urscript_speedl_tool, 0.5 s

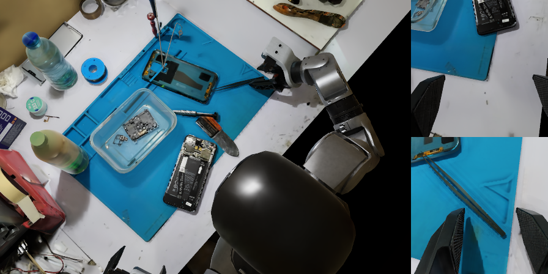R 121 879 350, -71 68 19, 46 23 86, 46. L -117 792 -58, 21 65 73, 86 23 -45, 81. Camera 895, 0 97 23, 100 0 0

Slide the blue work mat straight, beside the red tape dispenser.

speedl(in_tool([-0.009, -0.049, 0.010, 0.01, 0.00, 0.00]), a=5) # right
rq_move(115) # right
speedl(in_tool([-0.001, -0.001, 0.000, 0.00, 0.00, 0.00]), a=5) # left
rq_move(0) # left
